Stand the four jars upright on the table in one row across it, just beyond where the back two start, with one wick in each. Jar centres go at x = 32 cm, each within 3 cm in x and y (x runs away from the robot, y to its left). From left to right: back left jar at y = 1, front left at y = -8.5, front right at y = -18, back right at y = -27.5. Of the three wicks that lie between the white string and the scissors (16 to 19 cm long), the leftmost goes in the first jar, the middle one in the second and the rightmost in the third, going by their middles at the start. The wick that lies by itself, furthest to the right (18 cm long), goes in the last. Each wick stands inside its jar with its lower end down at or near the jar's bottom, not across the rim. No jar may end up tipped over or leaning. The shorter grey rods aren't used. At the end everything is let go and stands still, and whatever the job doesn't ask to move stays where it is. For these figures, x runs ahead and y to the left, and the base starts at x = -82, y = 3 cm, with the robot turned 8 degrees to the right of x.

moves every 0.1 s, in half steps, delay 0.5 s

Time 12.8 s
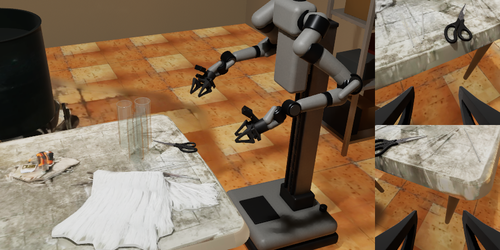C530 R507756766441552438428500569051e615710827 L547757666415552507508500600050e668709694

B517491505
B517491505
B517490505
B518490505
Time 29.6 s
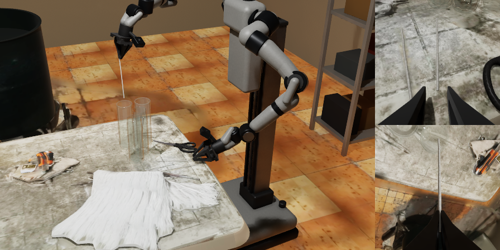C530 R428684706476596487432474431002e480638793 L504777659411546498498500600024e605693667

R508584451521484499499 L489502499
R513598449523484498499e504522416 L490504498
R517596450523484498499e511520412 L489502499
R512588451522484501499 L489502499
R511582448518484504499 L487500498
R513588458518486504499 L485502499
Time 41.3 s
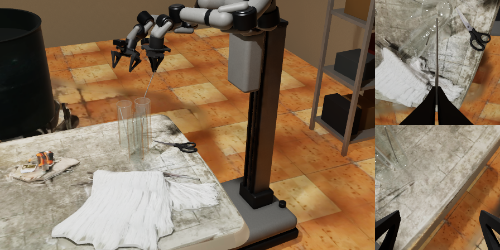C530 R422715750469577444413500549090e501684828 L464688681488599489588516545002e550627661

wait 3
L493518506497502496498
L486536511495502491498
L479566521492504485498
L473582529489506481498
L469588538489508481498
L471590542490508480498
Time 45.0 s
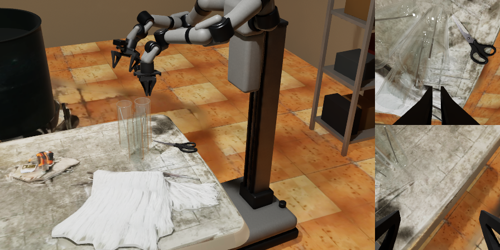C530 R422715750468577444413500549090e501684828 L457720691501598481590508543009e530642674

L573624462527458532500e645612526
L576622461524456533506
L577620463522456537500
L586618472522456537506
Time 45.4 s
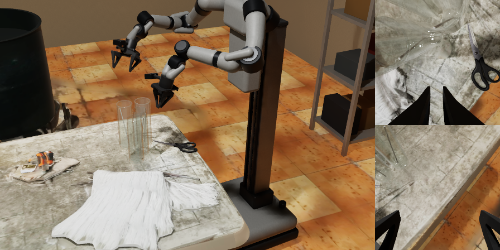C530 R422715750468577444413500549090e501684828 L470729676468595498563523574015e561667655

L592614473523454535500
L598598471523454535500
L602584471521454536500
L591558481517462530500
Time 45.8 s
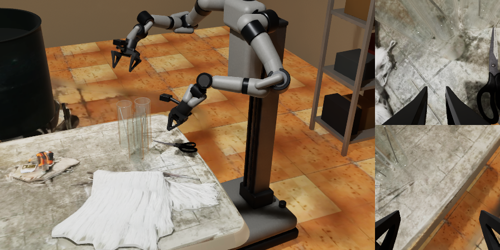C530 R422715750468577444413500549090e501684828 L480749665442581498530523592021e589690661

L582544481516468523500
L560524482510476520500
L547520480508480517500
L518522486505488509500
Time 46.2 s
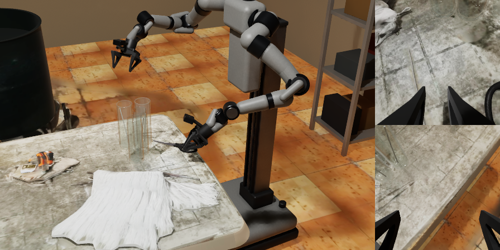C530 R422715750468577444413500549090e501684828 L496767658422561487495514599025e610701677

L495526491
L486510493
L486494491
L496496494
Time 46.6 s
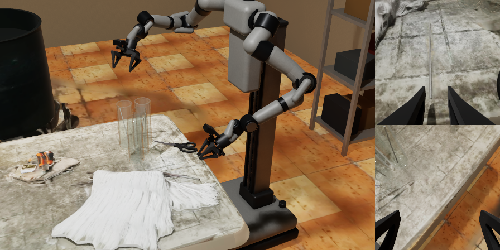C530 R422715750468577444413500549090e501684828 L510774655416548475473503596025e619705690

L498498495
L500500496
L500500496
L500498496
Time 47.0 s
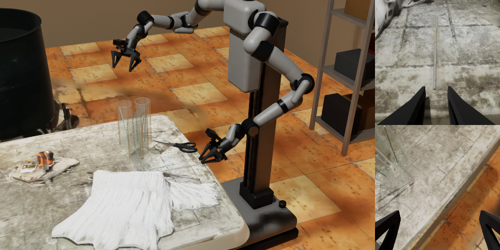C530 R422715750468577444413500549090e501684828 L511778654416547473469500595025e618707693

L499496497
L499496497
L499496497
hold
hold
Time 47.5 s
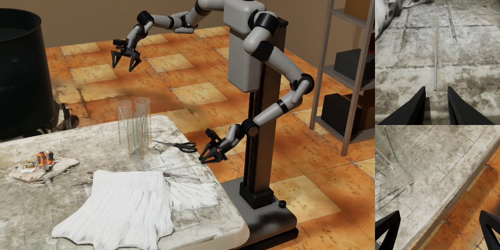C530 R422715750468577444413500549090e501684828 L511778654416547473469500595025e618707693

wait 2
L496502498
L495506497
L492508498
L490508502
L490508502
L489506499
L487504500
L484504501
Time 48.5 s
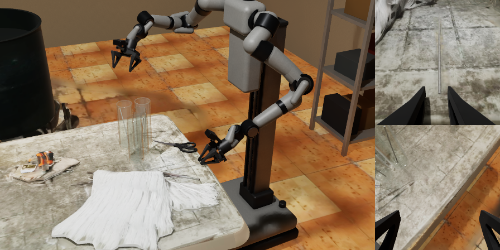C530 R422715750468577444413500549090e501684828 L510778652416547472469501595025e617707692

L490504502
L496504505
L499504506501502498475
L501504507501502498475
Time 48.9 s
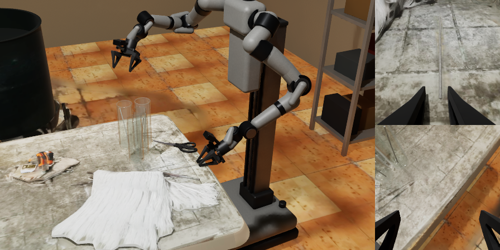C530 R422715750468577444413500549090e501684828 L509780651416547472469501595025e615708692

L502502505501502498487
L500502504
L500500504
L500500504
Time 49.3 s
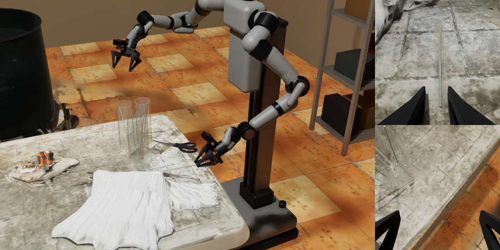C530 R422715750468577444413500549090e501684828 L507780651416546472469501595025e613709692

hold
hold
hold
hold
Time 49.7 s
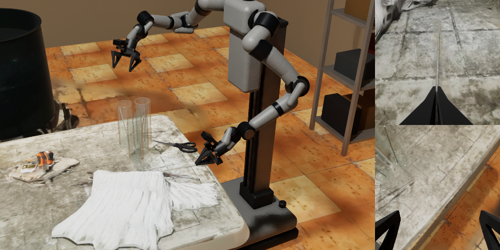C530 R422715750468577444413500549090e501684828 L506780651416546473470500595002e613709692

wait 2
L500482500
L500462500
L471442482491512496498
L445438461481522489499
L417412446471532486499
L399384443468538487499
L403376448469538485499
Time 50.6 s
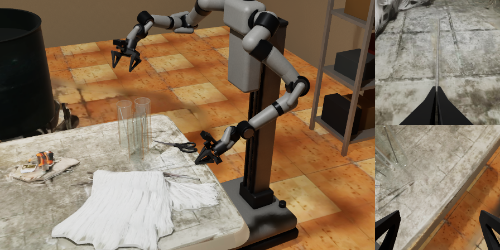C530 R422715750468577444413500549090e501684828 L506778653416547475471499596002e613708690

L409376453467538485499
L416372458467538485499
L419368460467536485499
L421360465467534485499e437420437
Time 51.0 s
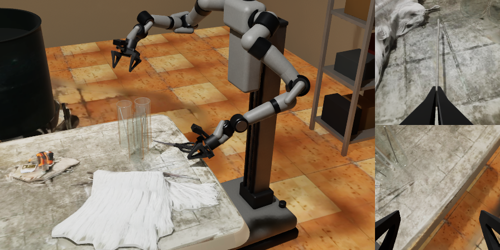C530 R422715750468577444413500549090e501684828 L496767646418554482487513598002e609703679

L425356471468536483499
L432350481466538479499
L436348481464536478499
L444350487462538473499
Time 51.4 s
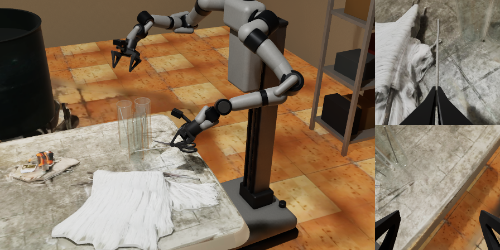C530 R422715750468577444413500549090e501684828 L481749639421561492513529595002e599693664

L449354500461540470499
L458366520464540470499
L463382536467540467499
L474416550471538464499
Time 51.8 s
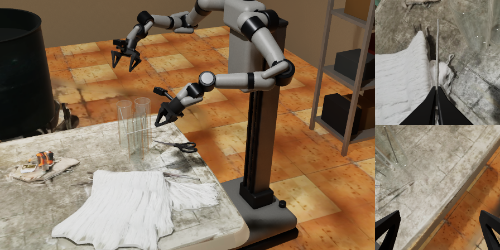C530 R422715750468577444413500549090e501684828 L466722636433574499547544577002e585674651

L481434555471536464499
L487456547479528475499
L490472535485520484499
L493484514493510492499
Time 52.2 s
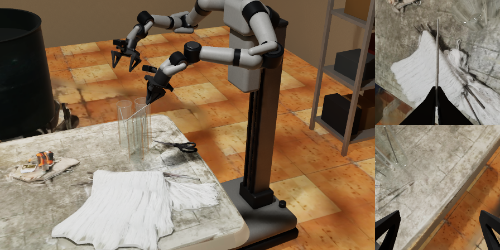C530 R422715750468577444413500549090e501684828 L460699637454588494576543548002e572656648

L496494505e494484504
L496492500e499486502
L496492500
L494490499
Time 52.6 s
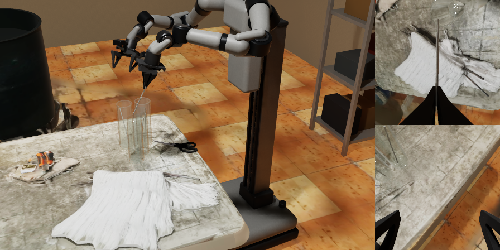C530 R422715750468577444413500549090e501684828 L457689646473595487593529524002e562647650

L494492499
L496494498
L498494499
L498494499
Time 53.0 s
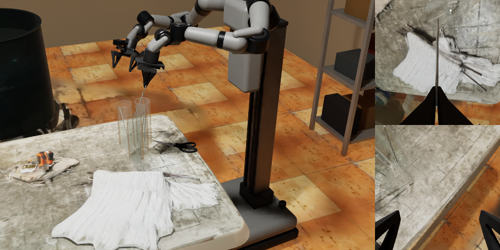C530 R422715750468577444413500549090e501684828 L458690647477596486594526521002e560645651

L500496500
hold
hold
hold
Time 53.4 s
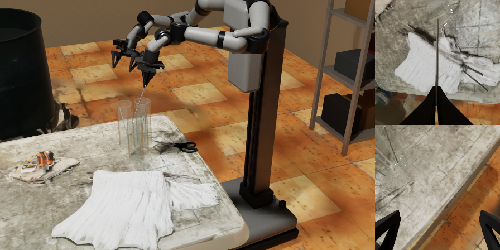C530 R422715750468577444413500549090e501684828 L457689647477596485594526521002e560644651

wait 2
L492508512498504499499
L485518522495506496499
L476552528491516487499
L469582528489522481499
L469594528488524479499e442514530
L470596530488524479499e439512535
L467588529485524480499
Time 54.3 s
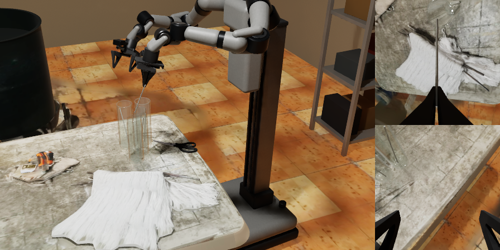C530 R422715750468577444413500549090e501684828 L456689648476596485594527519002e559645652

L462578529485524484499
L471582528486524482499
L480588528489522481499
L492578521494512489499
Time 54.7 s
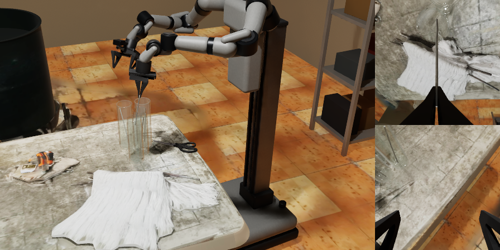C530 R422715750468577444413500549090e501684828 L451706652486597480599515504002e550649656

L498562514497504496499
L502548505e489508515
L504542502e490504513
R506498492502490501500 L504522502501500498514
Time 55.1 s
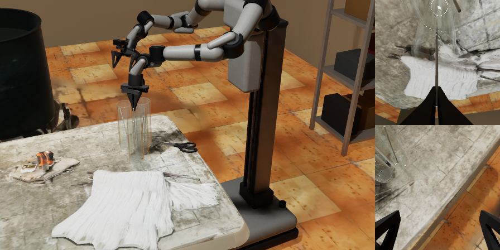C530 R422715750468577444413500549090e501684828 L445719655492596472599505488002e540653663

R511496481504478502500 L498502504500500500508
R522496468507460503500 L499500502500500500505
R523492465508448506500
R528492460511442505500 L501474503
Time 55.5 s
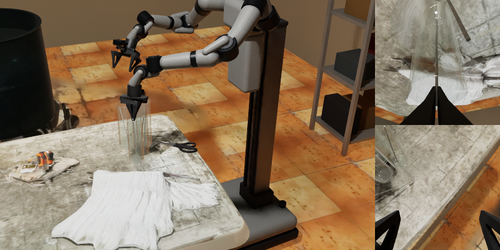C530 R422715750468577444413500549090e501683829 L444733658495595470598499483002e535658667

R526492459513440506500 L501448503
R526492455514438509500 L499430502508488506500
R527492453514438509500 L504432491515472511500
R532494446513438506500 L512460488525456516512
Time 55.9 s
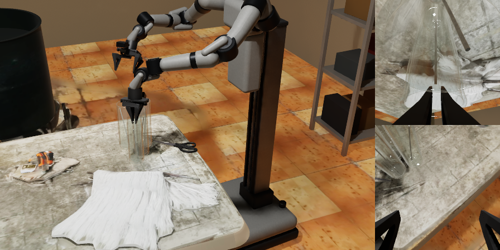C530 R427715743481577439404499529090e498678829 L444735658496595470599499483009e534658668

R534496443513438506500 L512482493532448522512
R534498443513438506500 L516496494534446522523e534512474
R534500441514438507500 L520506496537446520517e536518475
R534502443516442508500 L518500495536446521524
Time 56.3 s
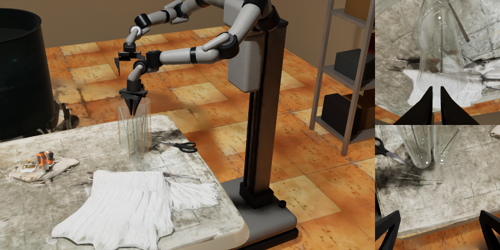C530 R434716734505583444401495484090e492668826 L443725660493597475599504487009e536655666

R534502443514444507500 L514494493536446521517
R525502456511458505500 L520498496537448520525
R516502470509472504500e485466457 L521500497537446520517
R506502487505486503500e489456477 L523502498537446520525
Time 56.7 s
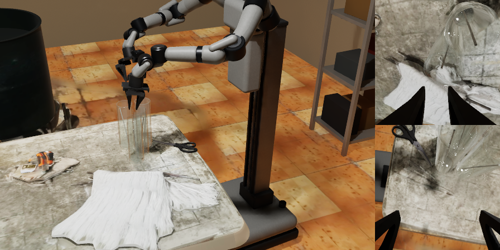C530 R442717724524588459418495442090e487666816 L444720660483598493595518526030e542656661

R495492497 L524504500539448521517
R489490499 L527506499537450520519
R496496500 L530508503536452517511
Re498474499 L523512508530464512507
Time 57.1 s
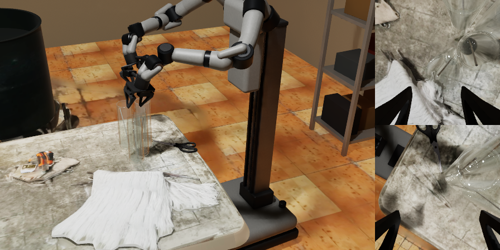C530 R448718714532592477443499418090e482666803 L445716659465593509573521565059e550663657

Re496468498 L513510519522478510500
R496496503 L507506514511490505500
R496496503 L503502508
L502502505
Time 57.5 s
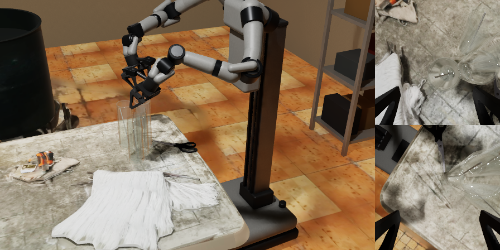C530 R449719713532593481447501415090e481661801 L448713656445582514539511591085e557678658

L502500505
L502500505
L500498504
hold
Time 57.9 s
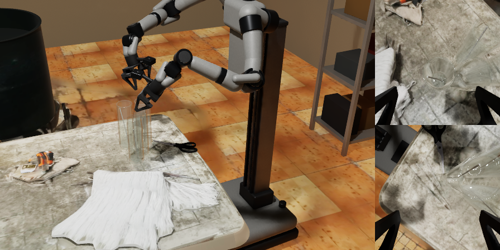C530 R449719712532593480447500415090e481658800 L451714658438577515525501597089e560690663

hold
hold
hold
B504502500
